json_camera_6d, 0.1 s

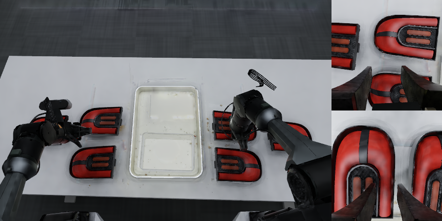R 244 78 814, 12 45 89, 3 89 -45, 32. L -298 69 756, -1 7 100, 100 -6 1, 43. Camera 856, -2 -43 -90
{"right": {"position": [0.244, 0.078, 0.814], "rotation": [0.992, -0.082, -0.095, 0.031, 0.891, -0.454], "gripper": 0.032}, "left": {"position": [-0.298, 0.069, 0.756], "rotation": [-0.066, -0.995, 0.070, 0.998, -0.065, 0.013], "gripper": 0.043}}

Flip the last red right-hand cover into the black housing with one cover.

{"right": {"position": [0.243, 0.075, 0.811], "rotation": [0.993, -0.080, -0.088, 0.033, 0.894, -0.447], "gripper": 0.032}, "left": {"position": [-0.298, 0.069, 0.756], "rotation": [-0.066, -0.995, 0.071, 0.998, -0.065, 0.013], "gripper": 0.044}}
